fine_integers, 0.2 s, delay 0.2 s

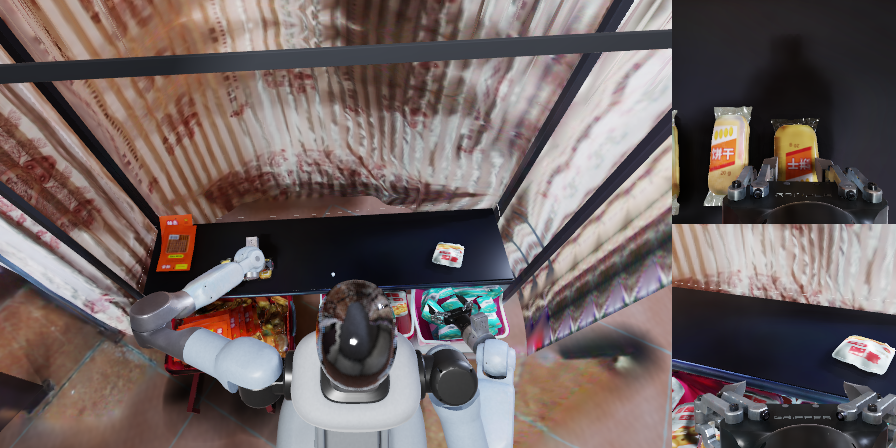R 298 -311 184, 77 26 -58, 31 -95 -2, 103. L 497 338 18, 34 2 -94, 6 -100 0, 40. Camera -150 21 1424, 52 2 -86, 0 -100 -2
29833,-31120,18359,-26266,-4045,-13496,10340,49706,33824,1835,-30808,-982,-5328,3984

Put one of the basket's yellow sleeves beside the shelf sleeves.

29833,-31120,18359,-26266,-4045,-13496,10340,49772,33666,2004,-30774,-1005,-5412,5607
